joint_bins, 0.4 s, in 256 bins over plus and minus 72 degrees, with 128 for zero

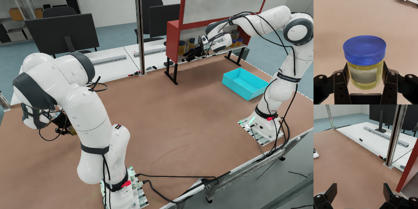R joints 33 -2 -4 -128 102 162 -114, 575 -189 338, 54 68 -50, 77 -63 -2, 88. L joints 41 5 -12 -140 -18 130 31, 391 681 116, -7 -34 -94, 22 -92 31, 53. Camera -399 491 950, 66 -31 -69, -42 -91 1

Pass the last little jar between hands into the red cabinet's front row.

133 129 132 133 107 110 138 255 115 119 124 123 100 119 161 34
